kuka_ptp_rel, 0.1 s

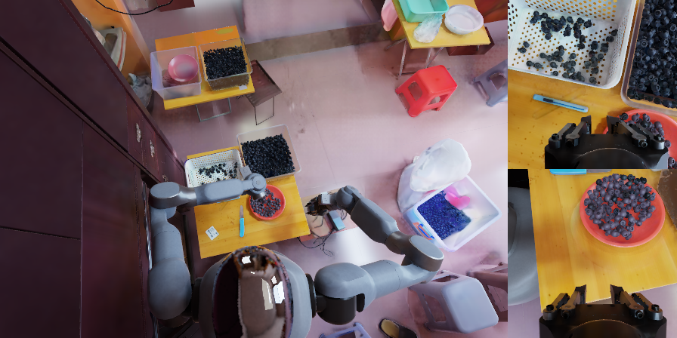R joints -33 26 -35 86 9 -3 -46, 340 -283 108, 2 42 -91, 100 -3 1, 33. L joints -3 -73 71 -84 -142 -12 -76, 448 34 146, 20 17 -97, 41 -91 -7, 23. Camera 73 -7 1459, 35 -1 -94, -4 -100 -1

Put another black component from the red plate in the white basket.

R: GRIP(34.2)
L: PTP_REL {A1 -0.25, A2 -1.39, A3 1.92, A4 1.44, A5 -0.23, A6 -1.66, A7 1.86}
L: GRIP(23.6)
